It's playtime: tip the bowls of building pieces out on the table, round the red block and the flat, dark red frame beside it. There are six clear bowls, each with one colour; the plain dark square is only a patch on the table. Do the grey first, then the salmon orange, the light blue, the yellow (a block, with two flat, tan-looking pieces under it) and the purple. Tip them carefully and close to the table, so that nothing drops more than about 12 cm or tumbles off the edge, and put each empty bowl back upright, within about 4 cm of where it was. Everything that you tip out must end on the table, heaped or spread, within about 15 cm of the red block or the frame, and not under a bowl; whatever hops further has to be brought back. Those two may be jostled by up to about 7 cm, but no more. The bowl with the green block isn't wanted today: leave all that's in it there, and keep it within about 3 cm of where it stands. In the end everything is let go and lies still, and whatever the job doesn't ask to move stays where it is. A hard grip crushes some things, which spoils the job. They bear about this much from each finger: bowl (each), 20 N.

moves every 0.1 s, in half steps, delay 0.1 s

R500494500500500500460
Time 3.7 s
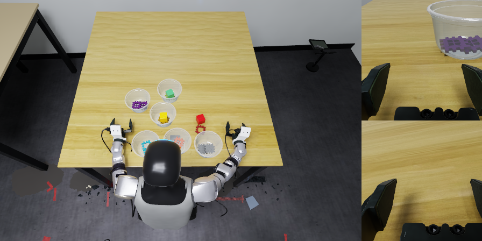C562 R579751376504515599599514493082e550724299 L424746380500506600600507500082e436736290

R500488500500500500460
R495474497498498500468
R493464495498498502487
R478450483494490508495
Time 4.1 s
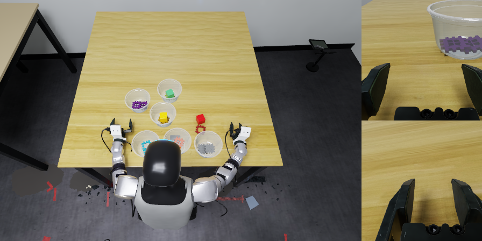C562 R579749375503518598599513494037e551726294 L424746380500506600600507500082e436736290

R465444471488484511500
R448434451479476515500
R437424439475470516500
R420426420468464520500
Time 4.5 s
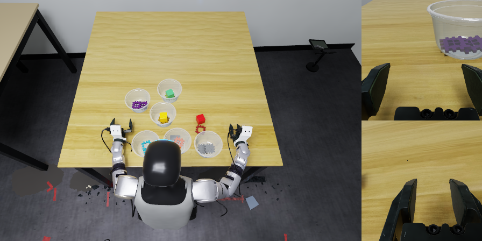C562 R572740367491530595598519504036e555726284 L424746380500506600600507500082e436736290

R411432406462460523500
R412446403462460523500
R419456408464462523500
R441470430473472518500
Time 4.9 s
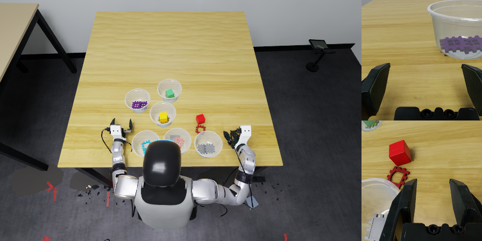C562 R558731351465548580592532521036e562720277 L424746380500506600600507500082e436736290

R460478450481482515500
R482488473490492509500
R495492487495498505500e506488492
R503492495
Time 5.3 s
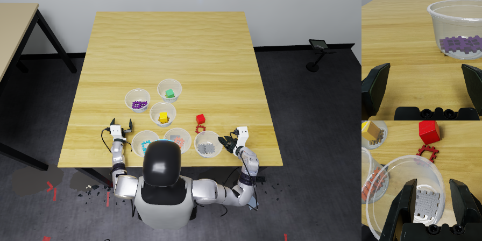C562 R552729345456553572588539526036e564717275 L424746380500506600600507500082e436736290

R506494499
R506496501
R508496498
R506496499
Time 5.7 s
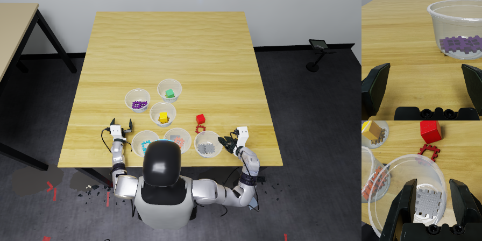C562 R552728345456553572588540525036e564716275 L424746380500506600600507500082e436736290

R504496499
hold
hold
hold
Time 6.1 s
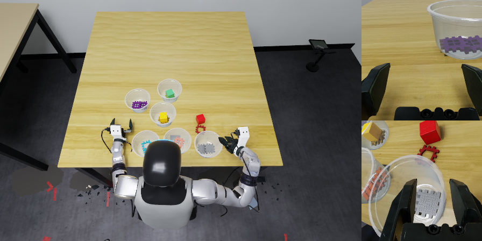C562 R553728345456552573588540525036e564717275 L424746380500506600600507500082e436736290

hold
R497508505
R494516510
R489536517
R487550524
R487556525
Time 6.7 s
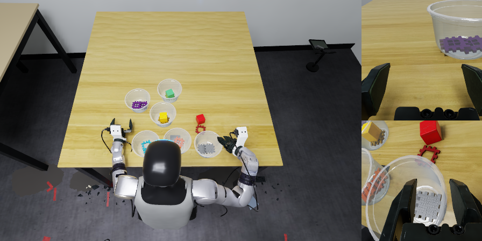C562 R551732347455552573588541525036e563718275 L424746380500506600600507500082e436736290

R487552525
R490540519500500498494
R491528512502498498494
R495514505502498498488
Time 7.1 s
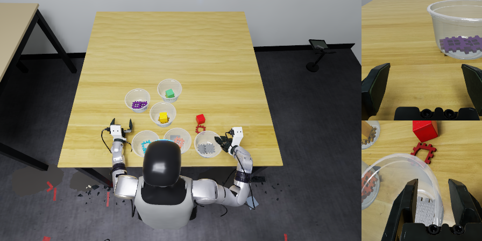C562 R549739350456552573588541525031e561721276 L424746380500506600600507500082e436736290

R497506503500498498488
R498504500500500500488
R498504500500500500488
R498502500500498498490
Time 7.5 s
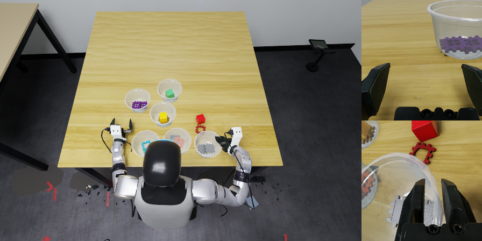C562 R549740350455552573588541525013e561721276 L424746380500506600600507500082e436736290

R498502500500498498494
hold
hold
hold
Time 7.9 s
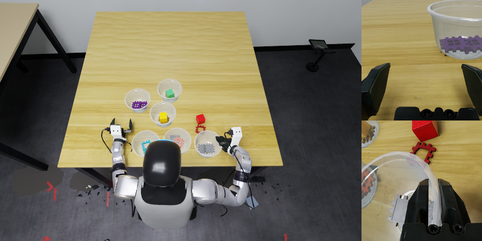C562 R549740351455552573588540526010e561721277 L424746380500506600600507500082e436736290

R500484500
R500468498
R500452498
R496440499
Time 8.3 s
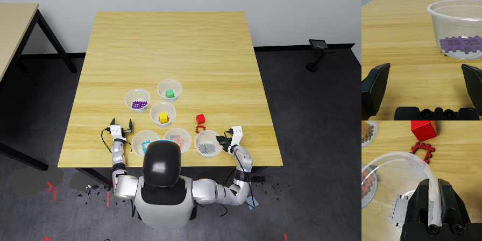C562 R550738350456553572589539525010e562721277 L424746380500506600600507500082e436736290

R496458499
R496478499
R498492498
R498492500
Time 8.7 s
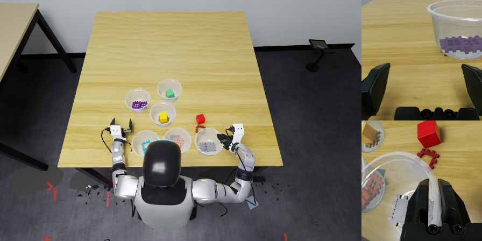C562 R550732350456553572589539525010e563719279 L424746380500506600600507500082e436736290

R498492500
R498492500
R498492500
R498496500
hold
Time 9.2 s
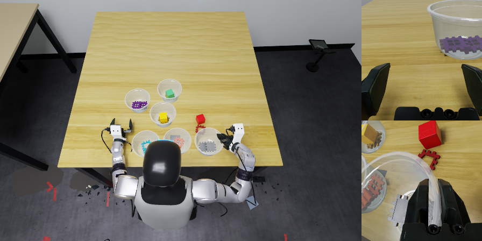C562 R549732350456553573588540525010e563719280 L424746380500506600600507500082e436736290

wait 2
R506492515502500491500
R511488528504500483500
R525480562508502463500
R539476588511506448500
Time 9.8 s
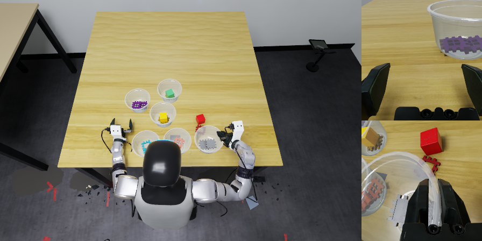C562 R550728355459553574591531528010e563715285 L424746380500506600600507500082e436736290

R543468617515506433500
R545472631515508425500
R540478637514508419500
R537484635514508417500
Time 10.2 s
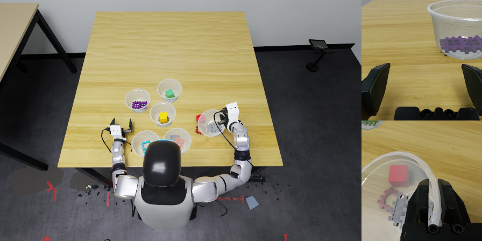C562 R554718379481554582595489529010e561707300 L424746380500506600600507500082e436736290

R524492622513510415500
R513494610515508412500
R495492583519508412500
R484486565521506411500
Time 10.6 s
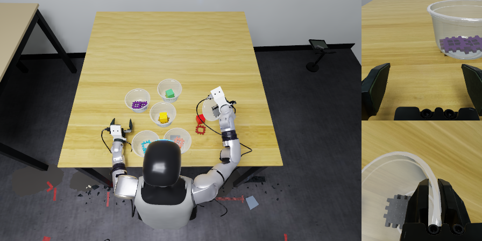C562 R553717399508548587579444524010e552702314 L424746380500506600600507500082e436736290

R465490535522504417500
R454486515523504423500
R446484498523504431500
R443484493521502438500
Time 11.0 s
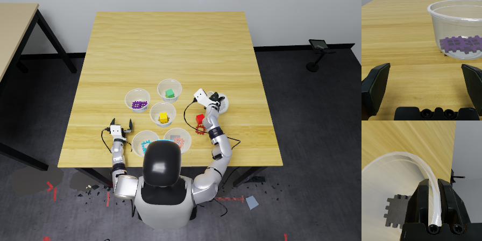C562 R545719402526531591548414516010e545705318 L424746380500506600600507500082e436736290

R450482489520502444500
R455482490519502448500
R459480491517502451500
R463480492517502451500
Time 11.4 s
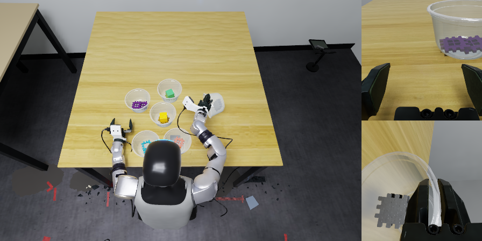C562 R536720400533516593521403510010e540709319 L424746380500506600600507500082e436736290

R481470496518502455500
R494462501517500459500
R501460504514500470500
R499460504512498479500
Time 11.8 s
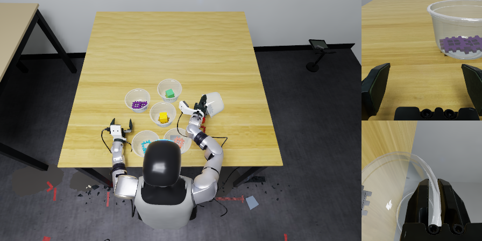C562 R535719399535505594501400505010e538710319 L424746380500506600600507500082e436736290

R499466504511500487500
R497472505508500492500
R493474504509498494500
R493474504509498494500
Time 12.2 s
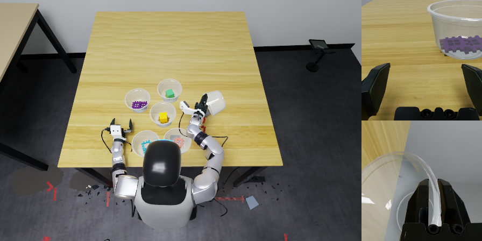C562 R536718399535503594497400504010e538709319 L424746380500506600600507500082e436736290

R491474504509498494500
R491476504507498494500
R495482503505500495500
R496490501
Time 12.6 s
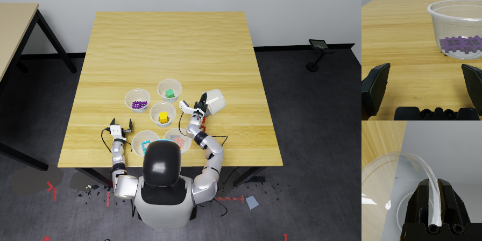C562 R535715400534499594495400501010e538709320 L424746380500506600600507500082e436736290

R500494500
hold
hold
hold
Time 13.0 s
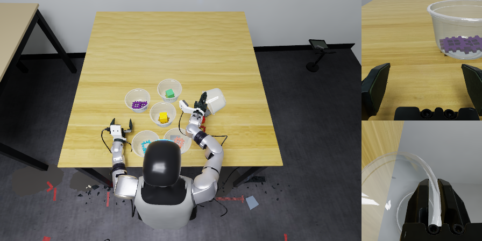C562 R535714400534498594495400500010e538708320 L424746380500506600600507500082e436736290

hold
R509492502498498509500
R520484506496498517500
R542482511491498539500
R555486516484498557500
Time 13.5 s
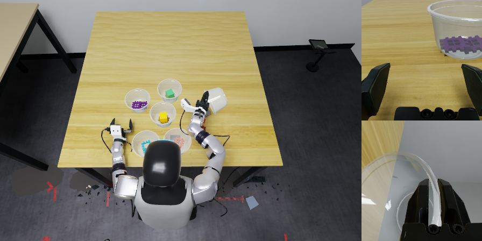C562 R539712401535503594502400503010e541706319 L424746380500506600600507500082e436736290

R570490521480498574500
R575492524480496585500
R574500508479496589500
R566506491480496591500
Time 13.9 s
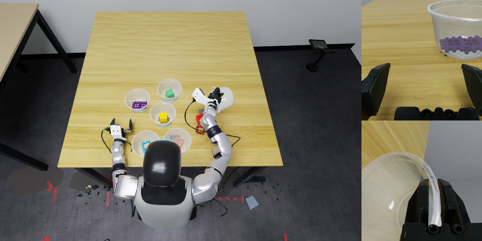C562 R553710404529529591545412514010e548700317 L424746380500506600600507500082e436736290

R542514460480494591500
R526520436480494591500
R499528406480494591500
R478532388480494591500
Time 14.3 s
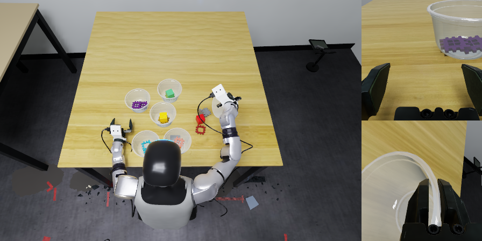C562 R563714393509552585582448523010e556699310 L424746380500506600600507500082e436736290

R459534374483492588500
R448530370487492587500
R442528372489494585500
R441522376492496580500
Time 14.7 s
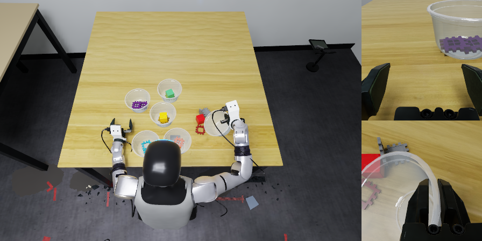C562 R558727369480562576596499526010e564708294 L424746380500506600600507500082e436736290

R444528392494498573500
R447540403494498565500
R466540442499498541500
R481540472503498522500
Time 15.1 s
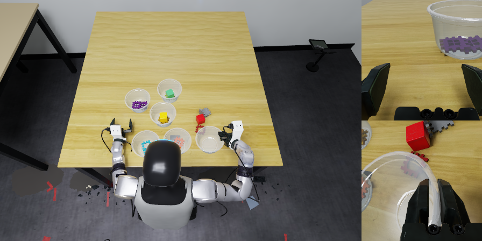C562 R550736351458555572590537523010e563717280 L424746380500506600600507500082e436736290

R492528494504498507500
R499528494
R499516494
R498510492
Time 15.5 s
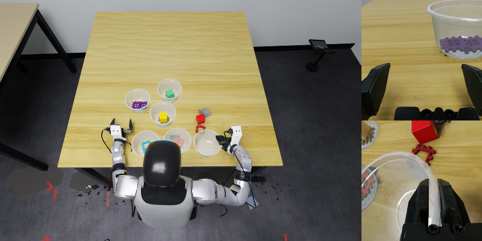C562 R549739351456552573588539526010e562720277 L424746380500506600600507500082e436736290

R500508492
R500510492
R500510492
R500508492
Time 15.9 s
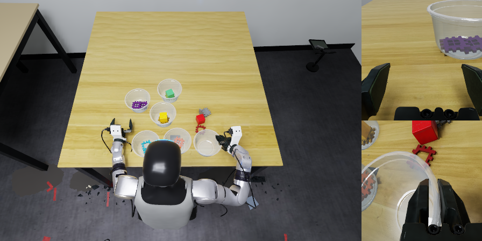C562 R549739351456551574588539526010e562720277 L424746380500506600600507500082e436736290

R500508492
R498506492
R499504494
R499504494
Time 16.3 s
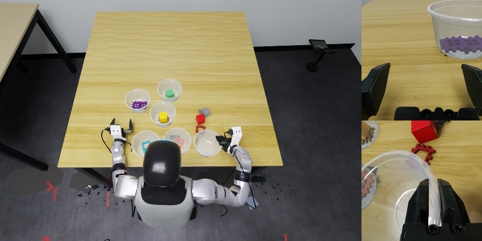C562 R549740351456551574588539526010e562720276 L424746380500506600600507500082e436736290

R499504496
R500504498
hold
hold
R500502498500500500520
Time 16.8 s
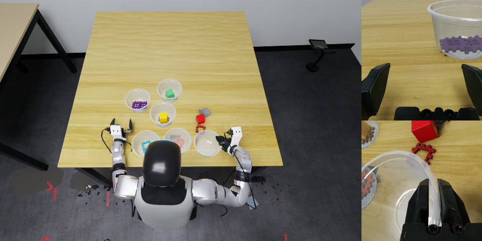C562 R549740351456551573588539525010e562720276 L424746380500506600600507500082e436736290

R500502498500500500520
R501492506506500499513
R503486512508500498500
R502488508
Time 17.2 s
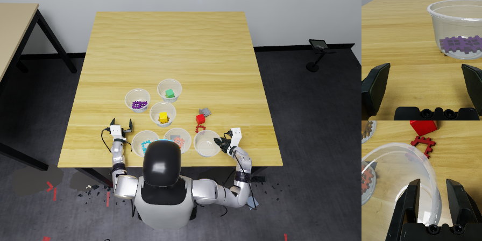C562 R549741350455553572588540525029e562720275 L424746380500506600600507500082e436736290

R501492504
R500496502
R503488497502500500507
R505478493502500500507
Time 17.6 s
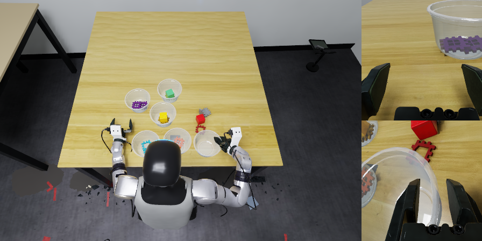C562 R549740350456552573588540525032e562719276 L424746380500506600600507500082e436736290

R497448480500492500500
R487422472496484501500
R442438489493462497500
R397466509489442498500
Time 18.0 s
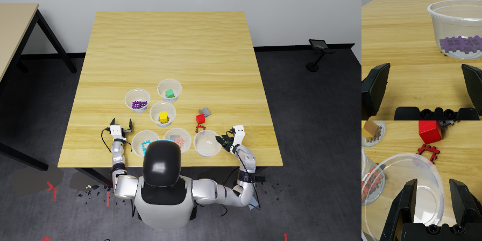C562 R549731348453553570588537531036e564716277 L424746380500506600600507500082e436736290

R374498523487434497500
R380518522483436496500
R384528523482438492500
R387528524481436488500
